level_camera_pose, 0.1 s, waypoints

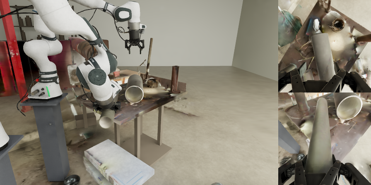R -164 414 892, -2 73 69, 100 -1 3, 67. L -30 153 1367, 3 99 13, 98 0 -20, 80. Camera 471, 0 32 95, 100 0 0
R459603473498573569600499503067 L493538592503599513598500480080

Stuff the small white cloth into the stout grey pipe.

R459602486500573568600500500027 L493538592503599514598500480080
